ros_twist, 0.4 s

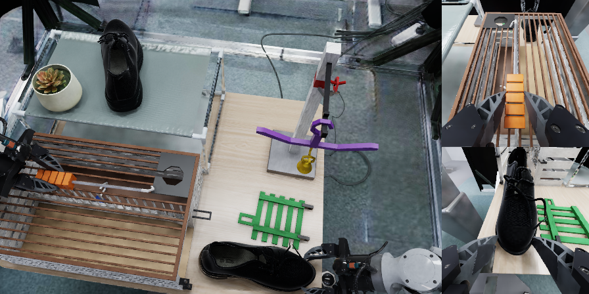R 244 -150 36, -1 77 -64, 100 1 0, 65. L 333 437 183, 1 -57 -82, -100 -1 0, 29. Camera 86 33 928, 45 7 -89, 15 -99 0

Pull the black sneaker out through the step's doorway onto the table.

right_twist: {linear: {x: 0.001, y: -0.001, z: 0.000}, angular: {x: 0.00, y: 0.00, z: 0.00}}
right_gripper: {position: 0.025}
left_twist: {linear: {x: -0.001, y: -0.001, z: -0.004}, angular: {x: 0.00, y: 0.00, z: -0.01}}
left_gripper: {position: 0.048}
